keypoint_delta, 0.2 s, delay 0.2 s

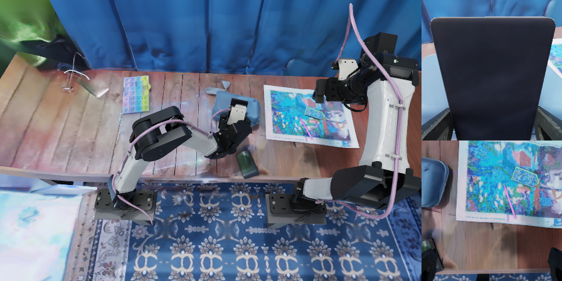R 385 543 451, 2 89 45, 100 0 -3, 90. L 122 752 519, 23 30 92, 97 0 -25, 66. Camera 854, 2 88 47, 100 -2 0

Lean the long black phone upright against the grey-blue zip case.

R500500500 L495514501459503508540503488
